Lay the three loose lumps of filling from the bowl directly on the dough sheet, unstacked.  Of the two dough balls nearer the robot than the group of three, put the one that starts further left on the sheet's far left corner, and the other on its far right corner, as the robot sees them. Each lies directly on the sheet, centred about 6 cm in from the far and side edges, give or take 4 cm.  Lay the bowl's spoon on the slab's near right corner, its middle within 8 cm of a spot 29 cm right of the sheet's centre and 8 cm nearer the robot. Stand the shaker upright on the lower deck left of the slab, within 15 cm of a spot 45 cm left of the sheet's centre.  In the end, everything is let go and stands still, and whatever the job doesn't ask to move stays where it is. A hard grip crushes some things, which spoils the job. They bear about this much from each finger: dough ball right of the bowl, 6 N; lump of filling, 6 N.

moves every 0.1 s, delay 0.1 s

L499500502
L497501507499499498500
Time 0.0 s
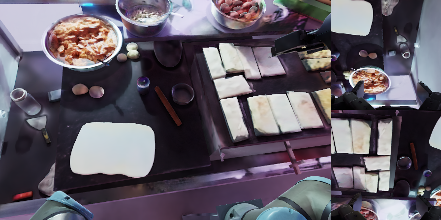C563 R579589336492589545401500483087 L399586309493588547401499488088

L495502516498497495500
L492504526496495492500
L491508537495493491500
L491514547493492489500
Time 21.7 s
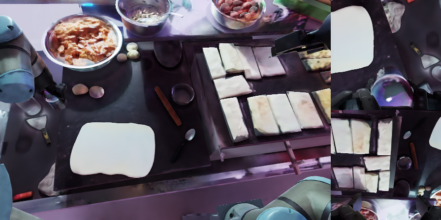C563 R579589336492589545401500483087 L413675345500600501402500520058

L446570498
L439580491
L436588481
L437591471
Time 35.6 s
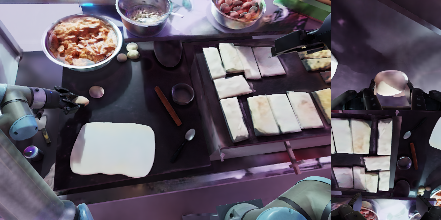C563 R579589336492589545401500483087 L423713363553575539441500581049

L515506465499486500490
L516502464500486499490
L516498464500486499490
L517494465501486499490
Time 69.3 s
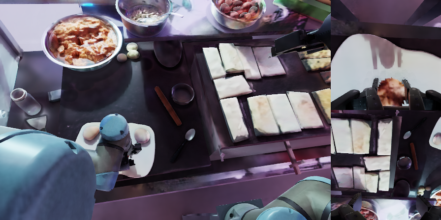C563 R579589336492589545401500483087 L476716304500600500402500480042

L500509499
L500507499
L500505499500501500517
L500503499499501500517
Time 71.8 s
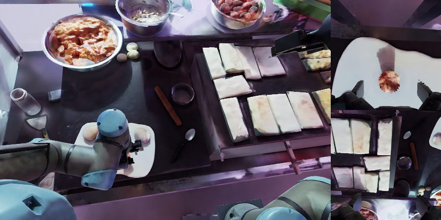C563 R579589336492589545401500483087 L476706304500600500402500480088

L500494501
hold
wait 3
L500499504
L498498514500501500500
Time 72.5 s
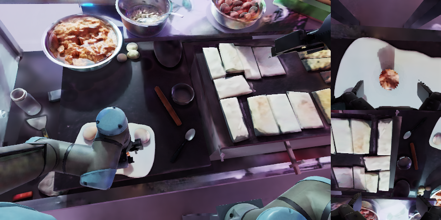C563 R579589336492589545401500483087 L476704304500600500402500480088

L495497530500503500500
L491496548499505500500
L487494562499507500500
L481493574500508500500
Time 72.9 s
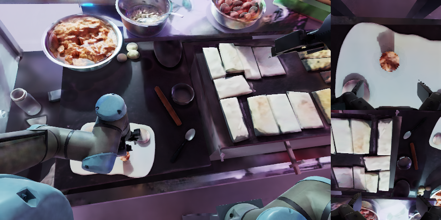C563 R579589336492589545401500483087 L474702316500600500401500484088

L474491582500509500500
L467490589500509500500
L460488592499510500500
L452488593500511500500
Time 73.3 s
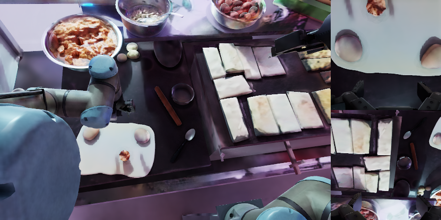C563 R579589336492589545401500483087 L464699346500600500400500495088

L446487591500512500500
L440486587500512500500
L436486580499511500500
L433486573500511500500
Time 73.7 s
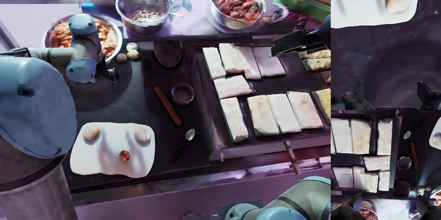C563 R579589336492589545401500483087 L442693383499600500401499512088

L433487564500510500500
L435488555500510500500
L440489545499508499500
L446491536499508499500
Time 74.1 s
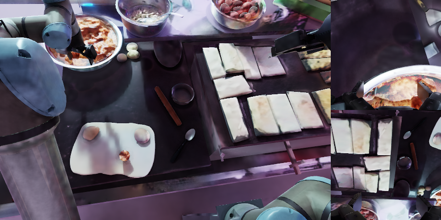C563 R579589336492589545401500483087 L421688402499600500403499522088

L455492527500506500500
L466495519500505500500
L479497510
L491500504
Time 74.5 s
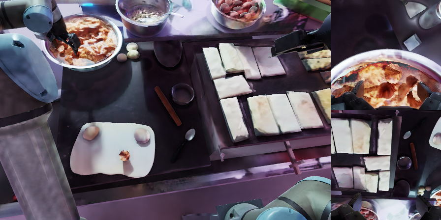C563 R579589336492589545401500483087 L406685412500600500404500529088

hold
hold
hold
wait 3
L499506498500500500468
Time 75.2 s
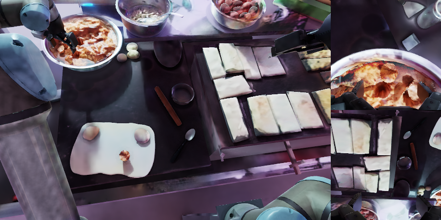C563 R579589336492589545401500483087 L405686413500600500405500530088

L499511496500500500468
L498516495500500500469
L498515495500500500484
L498512496
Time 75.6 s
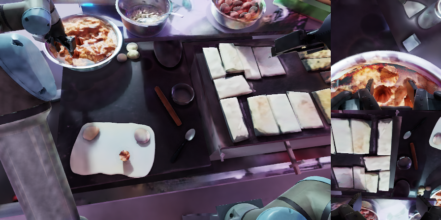C563 R579589336492589545401500483087 L404689412500600500405500530057

L499510497
L499510499
L500511499
L500510500
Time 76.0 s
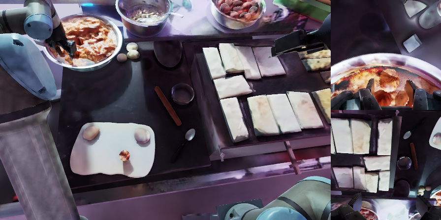C563 R579589336492589545401500483087 L404693411500600500405500530056

L500509499
L500508500
L500507500
L500507500
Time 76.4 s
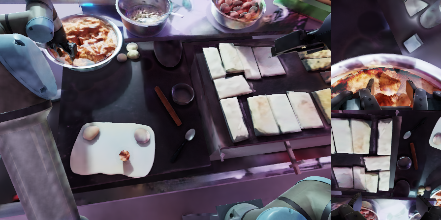C563 R579589336492589545401500483087 L404696411500600500405500530056

L500506500
L500506499
L500505499
L500505499
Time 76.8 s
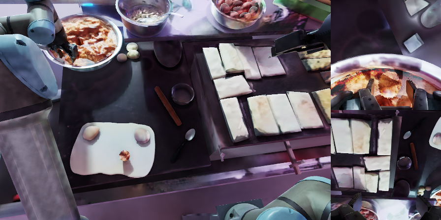C563 R579589336492589545401500483087 L404698411500600500405500530056

L500504500
L500504500
L500504500
L500503500
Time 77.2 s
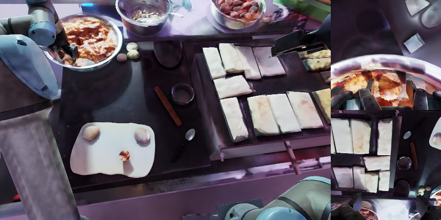C563 R579589336492589545401500483087 L404699411500600500405500530056

L500503500
L500503499
L500503499
L500503499
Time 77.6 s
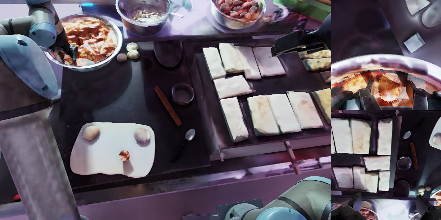C563 R579589336492589545401500483087 L404700411500600500405500530056

L500503500
L500504500
L500503500
L500503500
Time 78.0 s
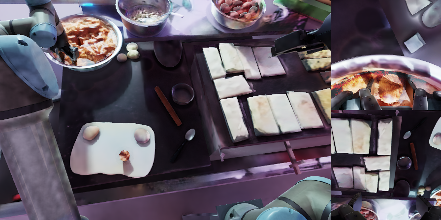C563 R579589336492589545401500483087 L404701411500600500405500530056

hold
hold
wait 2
L500500500500500500495
L500500500500500500495
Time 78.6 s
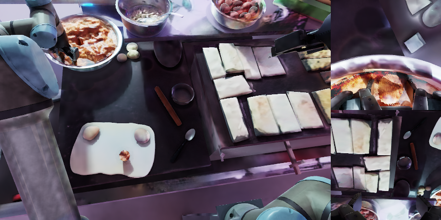C563 R579589336492589545401500483087 L404702411500600500405500530056

L500500500500500500495
hold
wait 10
L500500500500500500506
L500500500500500500506
